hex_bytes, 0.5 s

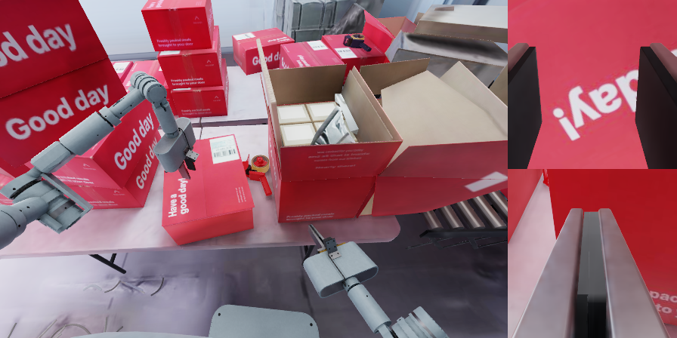R 159 635 277, -30 34 89, 95 -1 32, 0. L -245 591 481, 0 100 0, -28 1 -96, 33. Base. Head 6 50. Camera 861, -2 77 64, 100 3 0

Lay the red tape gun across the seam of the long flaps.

800800800800800800FFF800800800800800800A2E92E7997A5800800
